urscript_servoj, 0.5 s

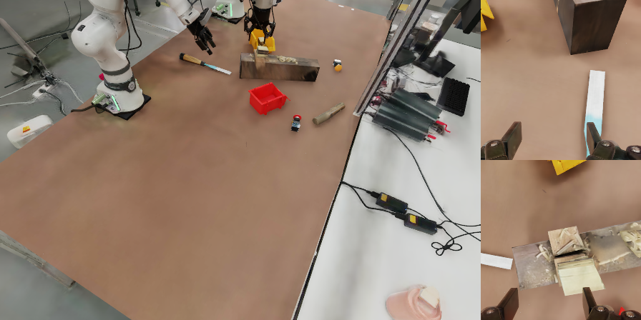R joints 12 24 40 -105 -10 125 -52, 405 -27 212, -8 10 -99, 95 31 -4, 68. L joints -73 32 -16 -112 52 118 -139, 156 -27 81, 58 17 -79, 28 -96 0, 68. Camera 848 -1162 870, -23 56 -80, 89 45 6
servoj([0.2052, 0.4185, 0.7050, -1.8271, -0.1687, 2.1791, -0.9097]) # right
rq_move(56) # right
servoj([-1.2716, 0.5597, -0.2850, -1.9547, 0.9153, 2.0654, -2.4325]) # left
rq_move(55) # left

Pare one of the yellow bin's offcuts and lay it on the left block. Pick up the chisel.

servoj([0.1987, 0.3331, 0.6993, -1.9461, -0.1158, 2.2702, -0.7406]) # right
rq_move(57) # right
servoj([-1.1727, 0.4468, -0.2820, -2.0771, 0.8070, 2.1242, -2.4396]) # left
